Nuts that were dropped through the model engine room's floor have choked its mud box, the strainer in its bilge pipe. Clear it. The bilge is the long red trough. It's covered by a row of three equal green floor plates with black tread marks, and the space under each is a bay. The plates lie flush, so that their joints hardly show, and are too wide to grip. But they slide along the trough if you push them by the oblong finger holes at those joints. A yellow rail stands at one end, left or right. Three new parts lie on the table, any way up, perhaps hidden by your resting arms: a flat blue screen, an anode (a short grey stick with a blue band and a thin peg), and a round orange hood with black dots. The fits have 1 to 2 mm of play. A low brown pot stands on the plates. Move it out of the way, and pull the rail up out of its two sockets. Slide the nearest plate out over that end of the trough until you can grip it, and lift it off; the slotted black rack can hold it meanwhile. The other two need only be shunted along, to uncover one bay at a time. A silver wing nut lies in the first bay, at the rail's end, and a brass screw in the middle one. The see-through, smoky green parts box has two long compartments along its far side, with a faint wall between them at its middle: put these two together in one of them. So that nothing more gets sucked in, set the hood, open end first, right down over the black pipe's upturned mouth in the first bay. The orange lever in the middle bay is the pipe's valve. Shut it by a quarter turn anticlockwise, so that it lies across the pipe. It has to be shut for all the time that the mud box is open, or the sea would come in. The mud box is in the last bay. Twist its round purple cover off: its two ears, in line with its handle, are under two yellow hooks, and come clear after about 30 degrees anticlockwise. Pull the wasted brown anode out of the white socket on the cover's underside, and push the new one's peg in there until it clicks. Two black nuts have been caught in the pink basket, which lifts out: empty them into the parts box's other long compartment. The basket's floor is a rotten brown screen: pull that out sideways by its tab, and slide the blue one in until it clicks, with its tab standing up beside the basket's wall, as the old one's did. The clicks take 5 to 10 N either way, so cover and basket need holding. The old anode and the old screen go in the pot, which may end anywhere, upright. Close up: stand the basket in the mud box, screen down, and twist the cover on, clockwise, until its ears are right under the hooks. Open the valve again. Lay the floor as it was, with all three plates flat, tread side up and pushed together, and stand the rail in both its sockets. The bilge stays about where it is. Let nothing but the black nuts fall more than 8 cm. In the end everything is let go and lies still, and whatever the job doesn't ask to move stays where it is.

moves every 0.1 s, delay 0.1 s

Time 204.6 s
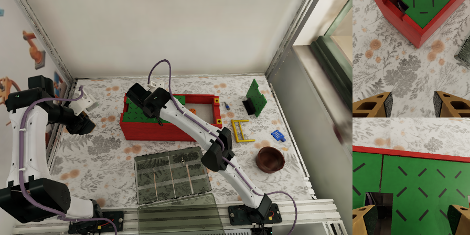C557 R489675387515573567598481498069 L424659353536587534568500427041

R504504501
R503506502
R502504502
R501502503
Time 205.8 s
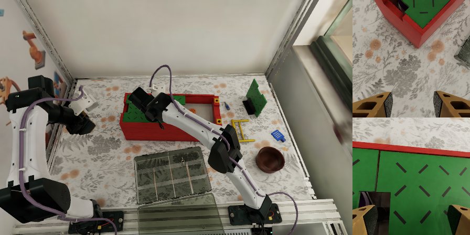C557 R489678387514571569599483497069 L424659353536587534568500427041

R502512500497500497500
R502512500497500497500
R502512500497500497500
R502512500497499497500
R502512500497499497500
R502512500497500497500
R502512499497500497500
R502511500497500497500
R502511500497499497500
R502512499497499497500
R502512499497500497500
R502512499497500497500
R502512500497500497500
R502512500497499497500
R503515499497499496500
R503518499496499496500
R503521499495499495500
R503521499495499495500
R503520499495499495500
R503516499496499496500
R502511499497499497500
R502511499497499497500
R502512499497499497500
R502512499497499497500
R502512499497499497500
R502512499497500497500
R502512499497499497500
R502511499497499497500
R502511499497499497500
R502512499497500497500
R502512499497500497500
R502511499497499497500
R502511499497499497500
R502512499497499497500
R502512499497500497500
R502512499497500497500
R502509499497499497500
R501507499497499497500
R500501499497499497500
R499495499497500497500
R499490499497500498500
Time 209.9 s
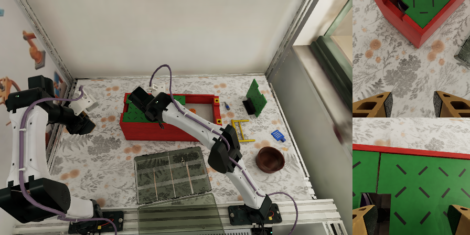C557 R489677388513570570599484497069 L424659353536587534568500427041

R501492497497499496500
R504498495496499495500
R504502495497500496500
R505506496498500496500
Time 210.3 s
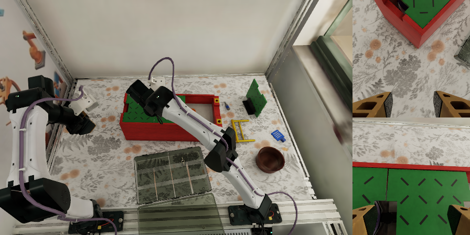C557 R488669388511569571599487497069 L424659353536587534568500427041

R505508496498500497500
R506509497497500496500
R503500498499499498500
R502496499499499499500
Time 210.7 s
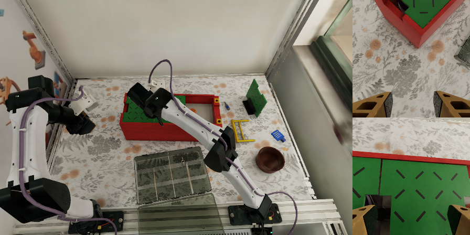C557 R489673387514571569598482497069 L424659353536587534568500427041

R502498499498500498500
R502498499
R502503499497500498500
R504514498495500495500
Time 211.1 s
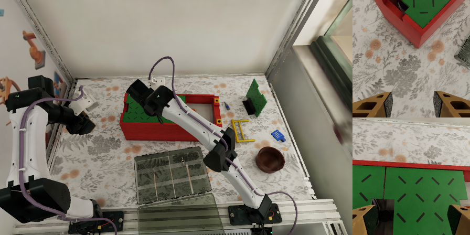C557 R489669388512570571599486497069 L424659353536587534568500427041

R503517498495500495500
R503516499496500496500
R503514499496500496500
R503514499496500496500
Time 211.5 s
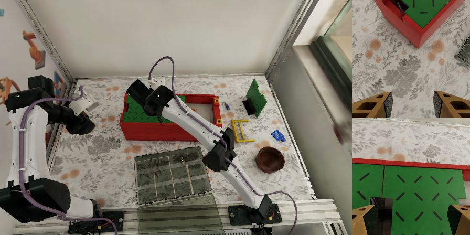C557 R489670387513570570599484497069 L424659353536587534568500427041

R502512499497500497500
R502511499497500497500
R502512499497500497500
R502512499497500497500
R502512499497500497500
R502511499497500497500
R502511499497500497500
R502511499497500497500
R502511499497500497500
R502511499497500497500
R502510499497500497500
R502509500498500498500
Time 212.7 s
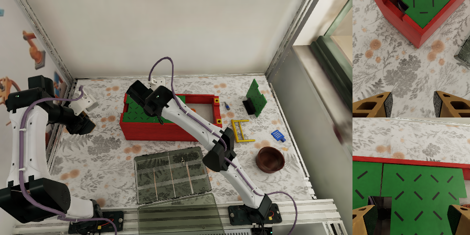C557 R489671387514571569598483498069 L424659353536587534568500427041

R501505500
hold
R499497500
R499495500
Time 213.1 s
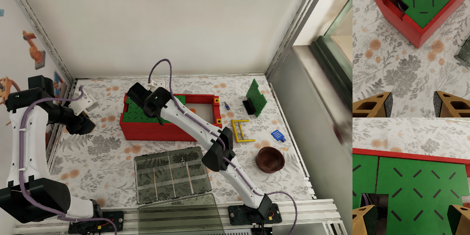C557 R490674387516572567598480498069 L424659353536587534568500427041

R499495500
R499495500
R499495500
R499495500
R499495500
R499495500
R499497500
R499499501
R499503501
R498502502502500503500
R498499503503500504500
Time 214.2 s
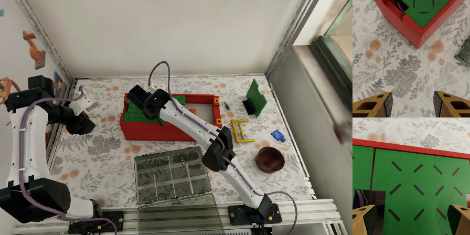C557 R491678387519573566597477498069 L424659353536587534568500427041

R498500503503500505500
R498502503502500504500
R497504503502500503500
R497506503
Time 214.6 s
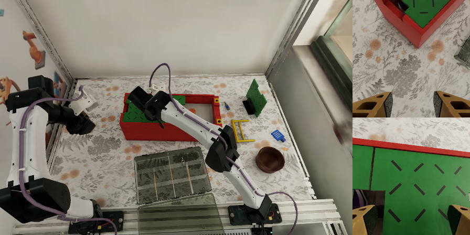C557 R491678387517572567598479498069 L424659353536587534568500427041

R498509502
R498511501
R498512501
R498513501
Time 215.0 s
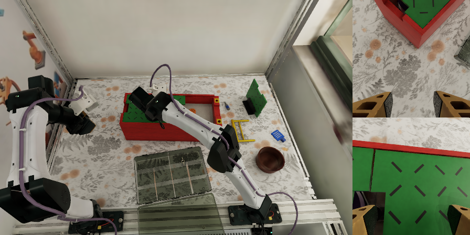C557 R491678387516571568598481497069 L424659353536587534568500427041

R498512501
R498513501
R498513500
R498512500
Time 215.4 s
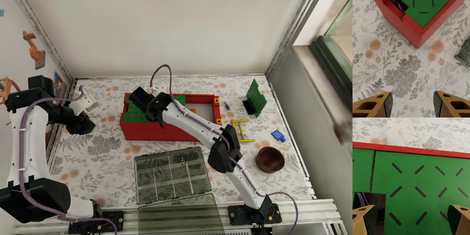C557 R490678387516571569598481497069 L424659353536587534568500427041

R498512500
R498512500
R498512500
R499512500
R499512500
R499512500
R499512499
R499512499
R499512499
R499512499
R499512499
R499512498
R499512498
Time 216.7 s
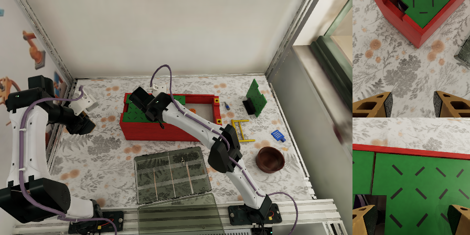C557 R490678388515570569598482496069 L424659353536587534568500427041

R499512498497499499500
R499516497496499499500
R498519497496498498500
R498522496495498498500
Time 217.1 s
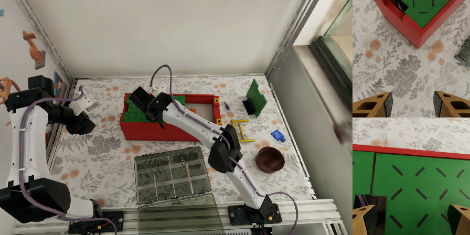C557 R490678388515570570598482496069 L424659353536587534568500427041

R498522496495498498500
R498521496494498498500
R499516497495499498500
R499511498496499498500
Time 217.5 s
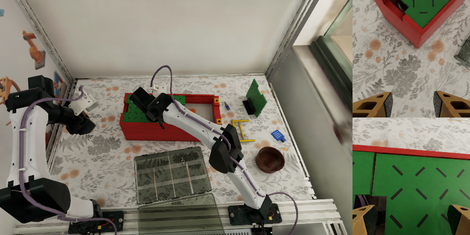C557 R490679388515570570598483496069 L424659353536587534568500427041

R499511498496499498500
R499511498496499498500
R499511498497499498500
R498511498497499498500
R498511498497499498500
R499511498497499498500
R498511498497499498500
R498511498497499498500
R499511498497499498500
R498511498497499499500
R499511498497499498500
R499511498497499498500
R499511498496499498500
R499511498496499498500
R499511498497499498500
R499511497497499498500
R499511497497499498500
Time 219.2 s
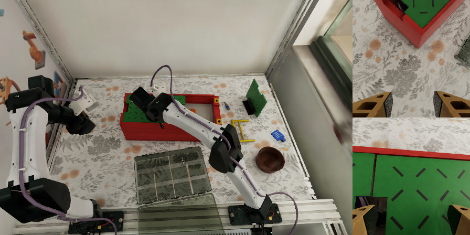C557 R490679388514570570599483496069 L424659353536587534568500427041

R501511497496499498500
R502511497496499498500
R506511496496499498500
R510511496497499498500
R515512495496499498500
R519511495496499497500
R523510495495498496500
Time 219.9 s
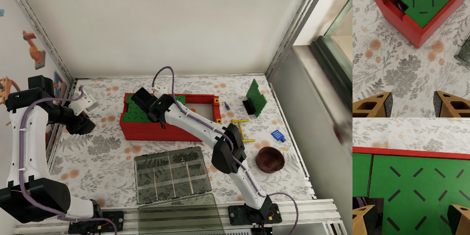C557 R492680388514570571599485496069 L424659353536587534568500427041

R523504495496498497500
R532505493496499496500
R540505493495499496500
R547504492495500496500
